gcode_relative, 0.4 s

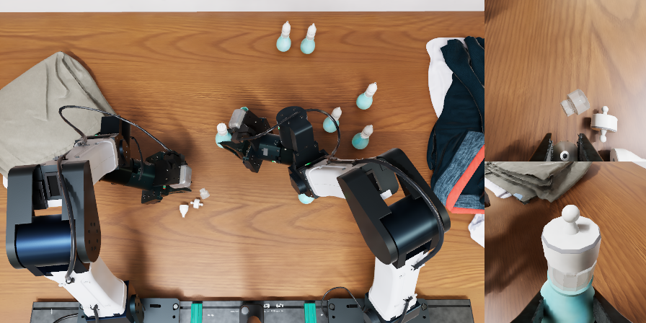R 365 60 85, 33 87 -36, 93 -36 -2, 26. L 270 147 41, -2 -75 -66, -100 2 1, 18. Camera 24 30 908, 33 -1 -94, 0 -100 1

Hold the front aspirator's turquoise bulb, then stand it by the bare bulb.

T1 G91 G1 X0.0 Y0.0 Z0.0 A0.0 B0.0 C0.0 S17.0
T2 G91 G1 X0.2 Y0.0 Z-11.2 A0.2 B-0.3 C-0.1 S3.6
